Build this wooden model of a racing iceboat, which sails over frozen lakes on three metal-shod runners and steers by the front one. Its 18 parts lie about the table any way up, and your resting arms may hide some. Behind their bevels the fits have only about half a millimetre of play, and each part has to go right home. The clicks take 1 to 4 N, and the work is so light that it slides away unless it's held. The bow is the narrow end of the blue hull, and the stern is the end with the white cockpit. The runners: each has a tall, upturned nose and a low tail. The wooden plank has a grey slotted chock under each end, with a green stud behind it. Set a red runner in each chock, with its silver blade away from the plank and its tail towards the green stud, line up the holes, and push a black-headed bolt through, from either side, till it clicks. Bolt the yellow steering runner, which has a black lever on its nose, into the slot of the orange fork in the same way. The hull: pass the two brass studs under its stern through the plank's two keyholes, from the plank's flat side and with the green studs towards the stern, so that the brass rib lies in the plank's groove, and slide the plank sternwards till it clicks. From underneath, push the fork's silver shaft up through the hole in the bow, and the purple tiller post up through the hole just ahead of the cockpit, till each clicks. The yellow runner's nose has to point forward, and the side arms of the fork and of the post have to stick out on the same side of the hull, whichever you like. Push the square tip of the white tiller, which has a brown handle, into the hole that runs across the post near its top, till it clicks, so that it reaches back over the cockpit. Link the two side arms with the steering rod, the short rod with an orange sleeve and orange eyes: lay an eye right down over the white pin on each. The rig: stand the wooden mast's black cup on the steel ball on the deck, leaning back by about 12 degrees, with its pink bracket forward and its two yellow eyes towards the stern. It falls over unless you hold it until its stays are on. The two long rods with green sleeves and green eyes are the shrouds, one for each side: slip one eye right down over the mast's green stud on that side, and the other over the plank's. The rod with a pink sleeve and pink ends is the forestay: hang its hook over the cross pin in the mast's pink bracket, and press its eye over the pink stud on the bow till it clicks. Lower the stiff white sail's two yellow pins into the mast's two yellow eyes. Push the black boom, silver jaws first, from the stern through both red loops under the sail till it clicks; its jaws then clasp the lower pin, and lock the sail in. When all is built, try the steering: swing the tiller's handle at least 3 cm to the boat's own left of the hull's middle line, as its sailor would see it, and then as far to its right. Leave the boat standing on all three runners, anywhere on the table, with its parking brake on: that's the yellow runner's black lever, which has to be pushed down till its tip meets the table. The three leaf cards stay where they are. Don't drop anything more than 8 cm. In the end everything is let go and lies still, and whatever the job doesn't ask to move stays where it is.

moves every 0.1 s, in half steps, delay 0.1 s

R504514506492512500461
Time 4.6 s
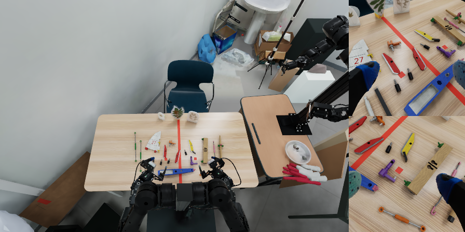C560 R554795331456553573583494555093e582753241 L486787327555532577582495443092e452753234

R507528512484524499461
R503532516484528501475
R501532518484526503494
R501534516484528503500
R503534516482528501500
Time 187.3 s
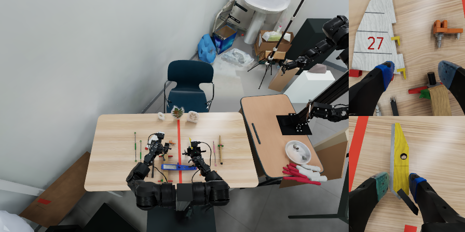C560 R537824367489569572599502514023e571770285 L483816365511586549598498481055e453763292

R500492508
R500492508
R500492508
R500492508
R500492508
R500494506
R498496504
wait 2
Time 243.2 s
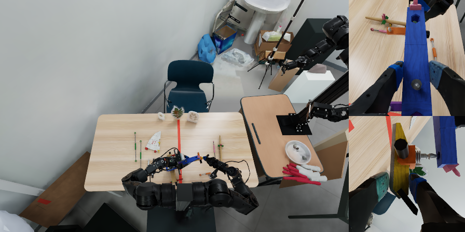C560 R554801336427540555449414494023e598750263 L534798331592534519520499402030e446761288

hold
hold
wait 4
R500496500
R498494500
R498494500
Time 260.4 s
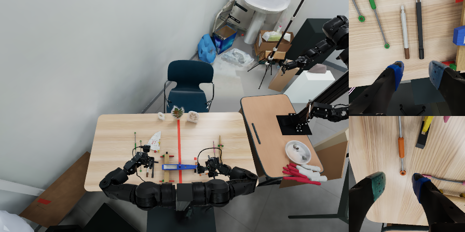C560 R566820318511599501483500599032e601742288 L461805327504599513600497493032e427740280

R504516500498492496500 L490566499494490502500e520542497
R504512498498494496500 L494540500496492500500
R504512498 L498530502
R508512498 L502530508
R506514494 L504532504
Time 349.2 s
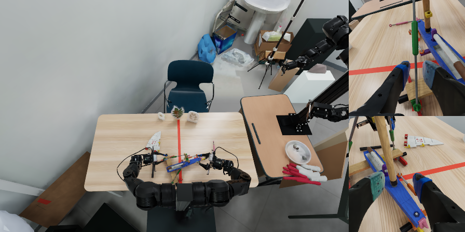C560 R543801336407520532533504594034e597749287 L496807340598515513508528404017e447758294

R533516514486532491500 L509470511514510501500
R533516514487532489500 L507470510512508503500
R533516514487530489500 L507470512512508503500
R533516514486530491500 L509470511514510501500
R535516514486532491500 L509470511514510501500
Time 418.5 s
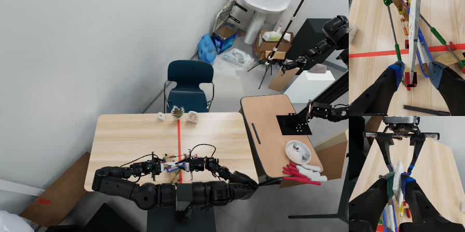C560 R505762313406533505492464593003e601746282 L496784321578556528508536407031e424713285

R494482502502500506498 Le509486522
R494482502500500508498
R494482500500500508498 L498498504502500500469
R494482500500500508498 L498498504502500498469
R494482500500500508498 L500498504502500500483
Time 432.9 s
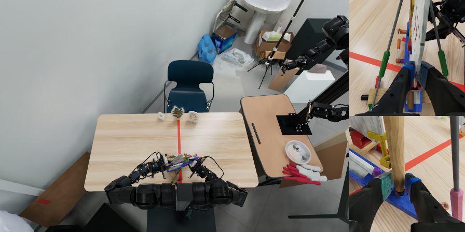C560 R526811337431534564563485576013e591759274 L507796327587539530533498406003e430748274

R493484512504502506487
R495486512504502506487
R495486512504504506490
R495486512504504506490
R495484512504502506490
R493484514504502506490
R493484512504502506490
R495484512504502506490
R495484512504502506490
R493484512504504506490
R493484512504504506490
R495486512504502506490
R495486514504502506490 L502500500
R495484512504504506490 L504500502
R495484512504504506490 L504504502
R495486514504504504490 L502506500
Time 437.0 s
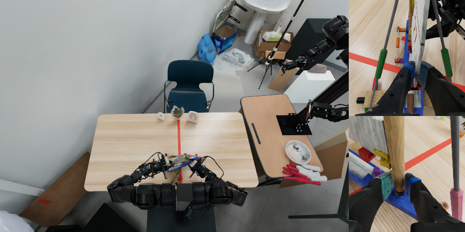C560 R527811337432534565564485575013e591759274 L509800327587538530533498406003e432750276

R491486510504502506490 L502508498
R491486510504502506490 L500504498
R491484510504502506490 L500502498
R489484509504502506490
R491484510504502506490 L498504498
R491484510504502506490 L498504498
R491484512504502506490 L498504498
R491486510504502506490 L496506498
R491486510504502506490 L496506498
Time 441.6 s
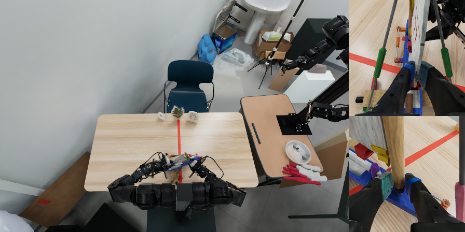C560 R527813338434534566566485574013e590760274 L510801328587539530533498406003e433751277

R494490504
R494488504
R494488504
R494490504
R494490504
R494490504 L500500500500500500514
R494490504 L500500500500500500512
R496490504 L500496502500500498508
R500494504 L500494504
R500494502 L500496504
R500494502 L502496504
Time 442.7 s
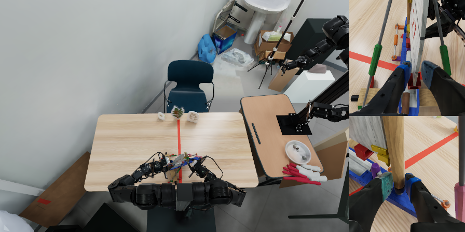C560 R527813338433533567566486574013e590760274 L509802327587541529533498406014e432750276

R500494502 L474484493500496498500
R500496502 L449474483500494496500
R500496502 L439474479500494498500
R500496502 L457494482502480498500
R500496502 L467516478502466498500
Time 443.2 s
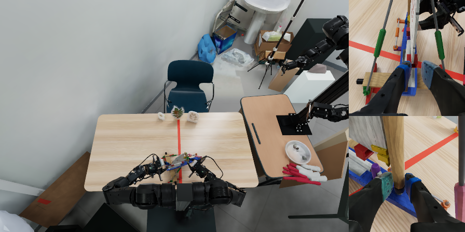C560 R526813338433533567566486574013e590760274 L500799324585541534537499407014e428744272

R502496502 L470530470498462498500
R502496502 L468532468496462498500
L467530472498462498500
R502496502 L470530470498462498500
R502498502 L468532470498462498521
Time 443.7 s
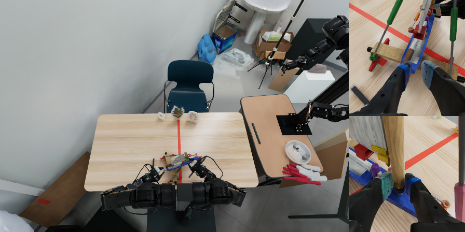C560 R526812338433533567566486574013e590760274 L490807318567540562568499427014e427743265

L468534470498462498521
L465536472498460500512
L467534472498460500500
L465534472498460500500
L465534472500460500500
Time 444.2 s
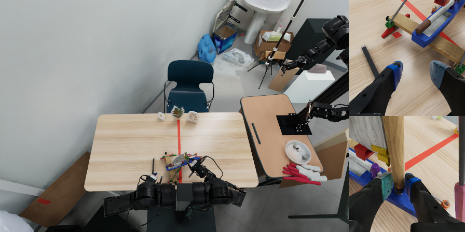C560 R526812338433532567566486574013e590760274 L482816311542541581589498454034e431748258

L463534476500460500500
L461534474500460500500
L463530478502464502500
L469526480500470502500
L473520487500474502500
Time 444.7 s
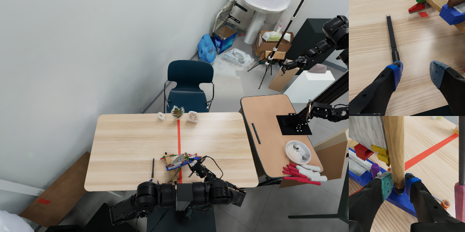C560 R526812338433532567566486573013e590760274 L474824305516542590599497484034e438754251

L480510493502484502500
L488508503502490502500
L487510511502490502500
L489510513502490500500
L487508515502490500500
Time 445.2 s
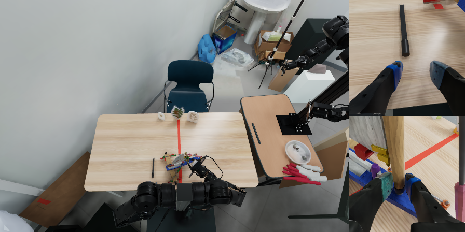C560 R526812338433532567566486573013e590760274 L471827304506543590600499493034e442757248

L487508515502492500500
L489508515502492500500e517510491
L489508513502492500500e517510491
L492502506502494500500
L494500502
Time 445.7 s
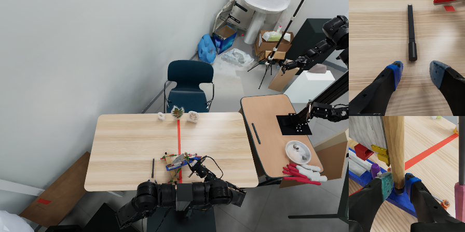C560 R526812338433532567566486573013e590760274 L469829307502542591600499499034e444758248

L496498502
L496498502
L496498502
L496498502
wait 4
L499508512
L501516524
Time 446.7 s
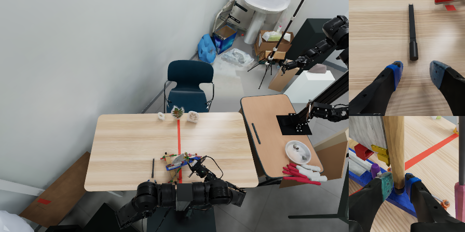C560 R526812338433532567566486573013e590760274 L469830307501542591600499499034e445759248

L502518534500498500500
L502518534
L503514528
L501510526
L501506518
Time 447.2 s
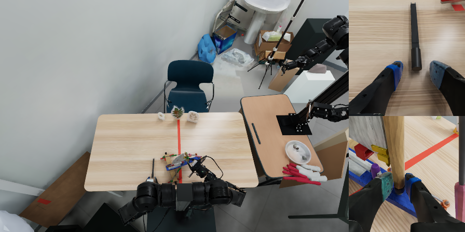C560 R526812338433532567566486573013e590760274 L469834314500542591600499500034e447762251

L501504512
L502504506
L502504504
L502504502500500500465
L502504500500500500465
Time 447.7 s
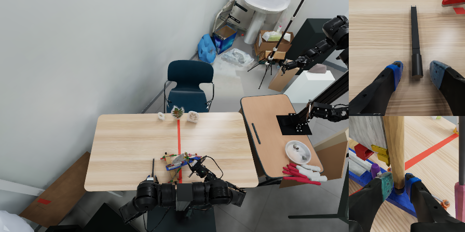C560 R526812338433532567566486573013e590760274 L469834316501541591600499500021e448763252

L500504500498500500480
L500504500498500500488
L500504500498500500488
L500504500498500500488
L500498500
L500490500
L500478500
L500466498
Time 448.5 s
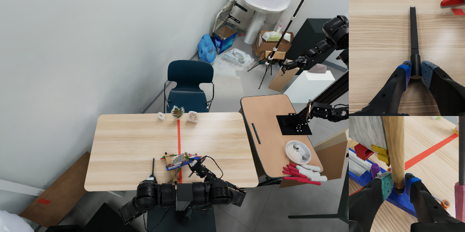C560 R526812338433532567566486573013e590760274 L469832316501542591600499500012e447762252

L502462500
L502462502
L502476502
L502490500e501496490
Le505500490
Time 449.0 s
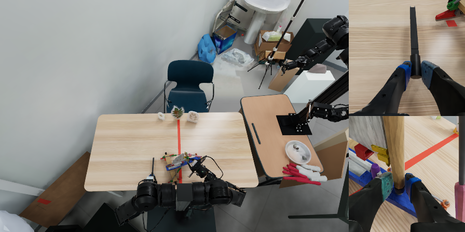C560 R526812338433532567566486573013e590760274 L469826316500542591600499500012e443758251

hold
L504496502
L504496502
L504496502
L504496502
L504496500
L504496500
L502496502
L504496502
L502496502
R498500500498500498490 L502476502500510500490
L500456502500522500490
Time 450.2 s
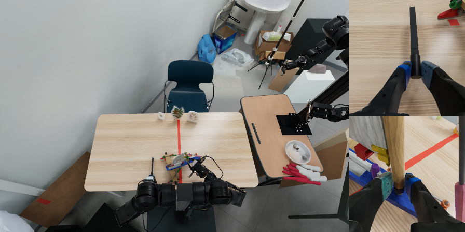C560 R526812338433533567566486573013e590760274 L469825315502543590600499499012e441756250

R496500500 L498456500500532500490
R498502500500498498490 L502470498500536500490
R498502500 L502478496500538500490
R498504500498500496490 L498478498500538500490
R498504498 L496476502500538500490
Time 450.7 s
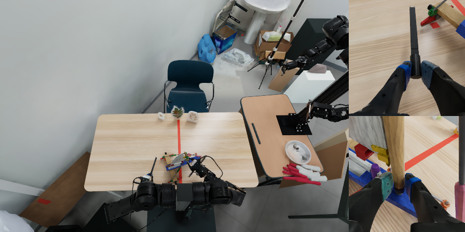C560 R526813339433534566566485574013e590760274 L468817315529543585595499468012e431746254

R496500498 L498476502500538500490
R496500498 L498476500500538502490
R498502498 L496476500500536502490
L494478500500536502490
L494478500500538500490
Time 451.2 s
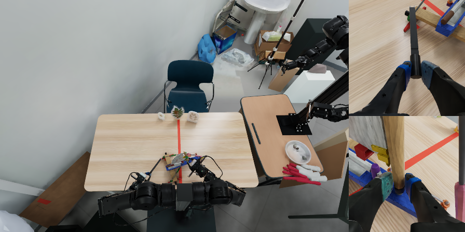C560 R526812339434534566566485574013e590760274 L468812314556544570579498439012e426738260

R498502496 L492478502500538500490
R498502496 L490478501502536502490
R498502496 L492476502502536502490
R498502496 L492476502500536502490
R498502496 L490476505502536502490
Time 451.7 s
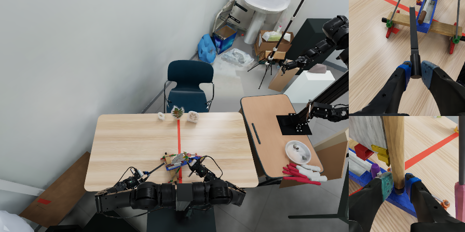C560 R526812339434534566566485574013e590760274 L468807312576545546553496416012e424733264

L490476507502534500490
L497484510502520500490
L507492512504508500490
L516496509502506500490
L518496509500506500490
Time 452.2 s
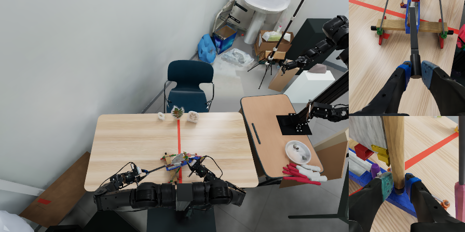C560 R526813339434534566566485574013e590760274 L467805313582546533539497408012e424733266

L520494509502506498490
L520494507502506498490
L514496505
L508496504
L506496502
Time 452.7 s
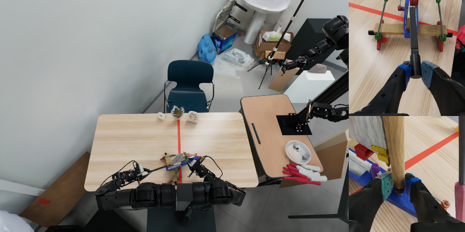C560 R526813338433534566566485574013e590760274 L470804314583546530536497407012e424734266

L504496502
L504496502
L502496502
L502496502
L502498502
L502498502
L504496502
L504496502
L502496502
L502496502
L502498502
L508500500
L514500499498500498490
L514500499
L514498501
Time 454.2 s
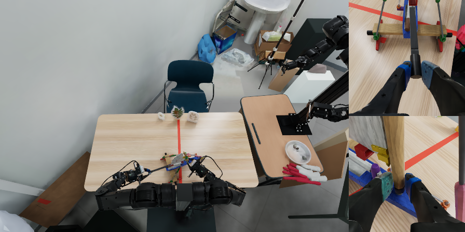C560 R526813338433534566566485574013e590760274 L471805314584546530536496407013e424735266

L512498503
L512496503
L508496502
L506496502
L504496502
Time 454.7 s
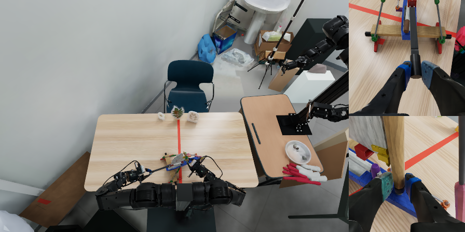C560 R526813338433534566566485574013e590760274 L472805314584546530535495407013e424735266

L504496502
L504496502
L504496502
L504496502
L504498502
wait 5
L502500502
L504502502500500498490
L504502502
L504504500
L504504502
L506502502
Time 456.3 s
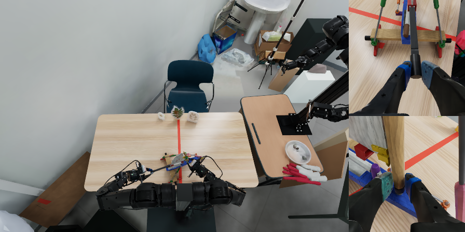C560 R526813338433534566566485574013e590760274 L474805315585544530535495407013e425736266

L508500502
L508500504
L510500505e499498512
L510500505e499498514
L512502501
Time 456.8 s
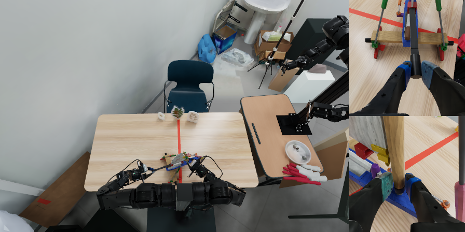C560 R526813338433534566566485574013e590760274 L477805316585544530535495407013e425737267

L510502505
L512500505
L526500509
L535500512
L526500507
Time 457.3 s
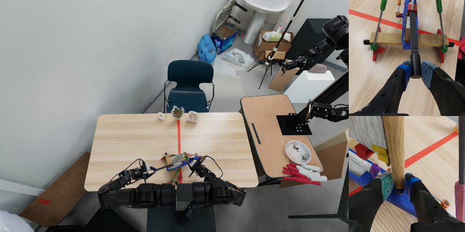C560 R526813339434535567566484574013e590760274 L481806317584545529535495407013e425738268

L520500507
L520502509
L524500509e501504514
L514500505e499498514
L512500503
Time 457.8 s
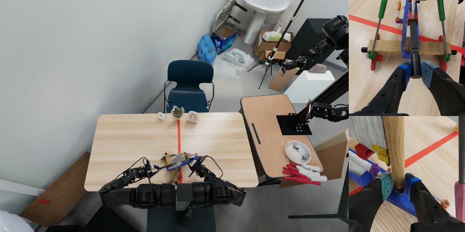C560 R526813339434535567566485573013e590760274 L485806320584545530536495407013e426741270

L512500503
L516500505
L518500505
L516500505
L510500503
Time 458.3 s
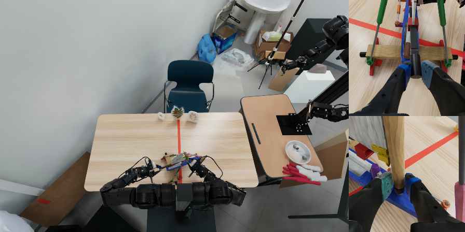C560 R526813339434535566566485574013e590760274 L488806321584545530535495407013e427742271

L504498502
hold
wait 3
L502500500
L504500502500502500490
L506500504502504500490
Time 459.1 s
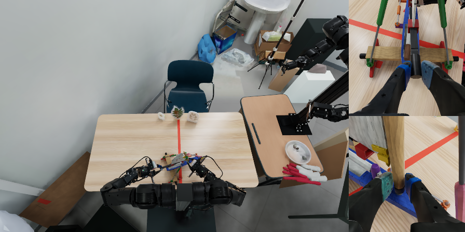C560 R526813339434535567566485573013e590760274 L489806321584545530535496407013e427742271

L506502504
L504502504
L504502502502504500490
L506502502
L508500504
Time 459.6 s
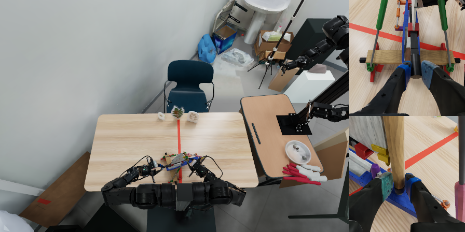C560 R526813339434534567566485574013e590760274 L491806322585544528533497406013e427743272

L508502502
L510502503
L510502503
L508502504e501500510
L512502505e501500512
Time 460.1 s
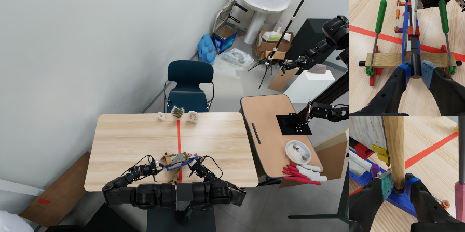C560 R526813339434534567566485574013e590760274 L492806323585545528533497406013e428745273

L514502505
L516502505
L516502503
L516502503
L514502505
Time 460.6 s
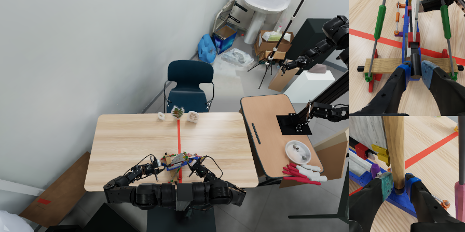C560 R526813339434535567566485574013e590760274 L496807324585545528533497406013e429746275

L510500503
hold
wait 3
L502502500
L506502502
L508500502
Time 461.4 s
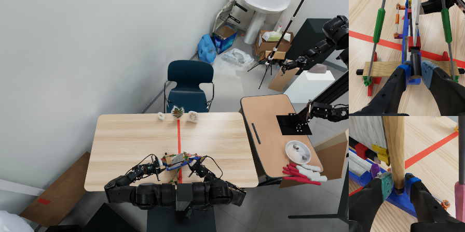C560 R526813339434535567566485574013e590760274 L498807325585545528532497405013e429747276

L508500504
L512500505
L518500507
L518500507
L516500507
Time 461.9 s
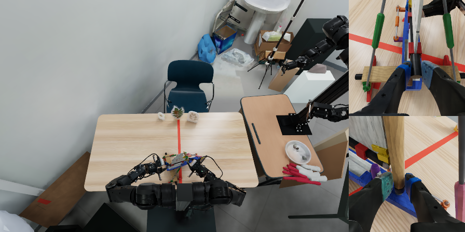C560 R527813339435535567567485573013e590760274 L500807326585545528533497406013e430748276

R496498498 L516500505
R494498498 L512500503
R490498497 L508498500
R490498495 L502498498
R490496495 L496498496
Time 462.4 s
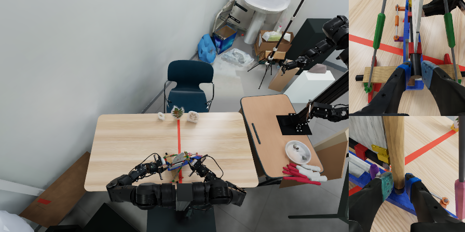C560 R528813340435535568567484572013e590760274 L501807326585545528533497406013e431749277

R490496495 L492498496
R492498498 L494498496
R494500498
R496500500
R496500500
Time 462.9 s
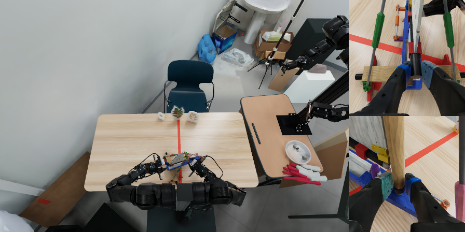C560 R527813339434535567566484573013e590760274 L500807326585545528532497405013e431748277

hold
hold
hold
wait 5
R500498500
R500498500498500498514 L500500500498500498514
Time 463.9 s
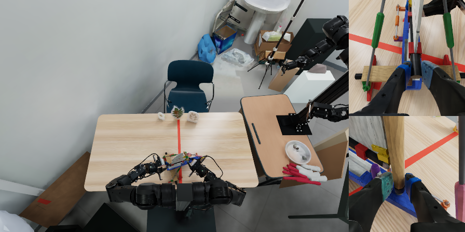C560 R527813339434535567566484573013e590760274 L500807326585545528533497406013e430748276

R500498500500500498514 L500500500498500498512
R502498500500498500510 L500500502498500500509
R510508499 L496504502
R510510501 L494506502
R512510501 L494506502
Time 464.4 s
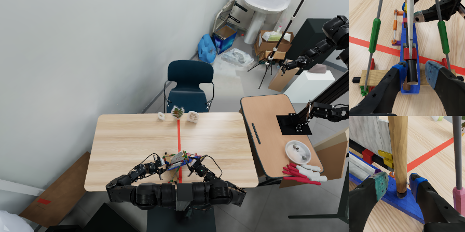C560 R525811339432533566565485574025e591759273 L501806326586543527532496405023e430748276

R531500480498502494500 L488502499
R552490461498502494500 L480498497
R554494457496504494500 L478498495
R555504481485506485500 L470496492
R552508497475506477500 L464490492
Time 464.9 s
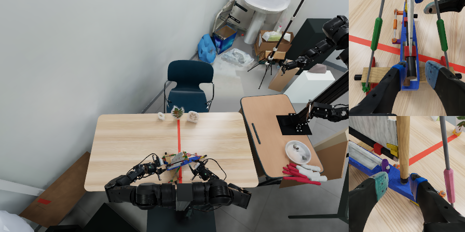C560 R531808332433536565565487575025e596754271 L498804325586543527532496405023e429745275

R554506511474506471500 L456490490
R545506516473504473500 L458488490
R545506520473504473500 L461488488
R547506523473506473500 L460486490
R545504520475506473500 L462496490500496504511
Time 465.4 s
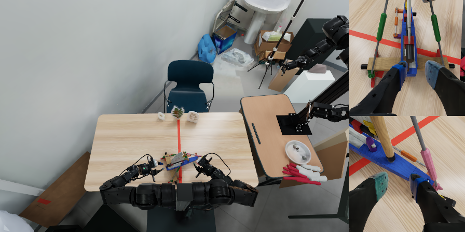C560 R540810335445564554565492575025e601747274 L490800322586543527532496405023e426739273

R545504522475506473500 L464506492502492502511
R545504520473506473500 L476524495500488502506
R547502523475506473500 L484536497500486504500
R547502523475506473500 L490540497498486502500
R547502525473506473500 L496540498498486500500
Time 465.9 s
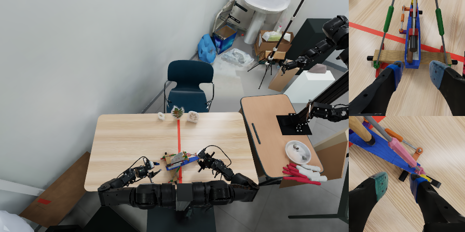C560 R548811339462584538566496575025e601746280 L486802321584540536540497408034e425739271

R545502524473508475500 L496544500500486502500
R545502524475508475500 L500544500500486502500
R543504518475508475500 L502542502498488502500
R537502516479506479500 L504536502498490502500
R532504510481506483500 L502530504498492502500
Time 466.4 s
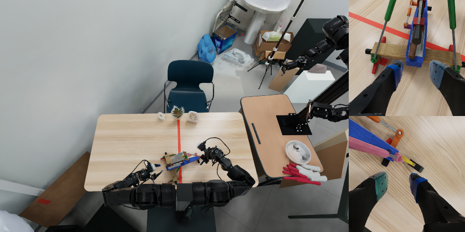C560 R555811345480596521568499573025e598748288 L488810322581538545549498413034e428745271

R526504503487506487500 L498522500
R524506501489504489500 L498518502
R526506499487504487500 L500516504
R528506501487506487500 L504516506
R526504501487504487500 L504516508
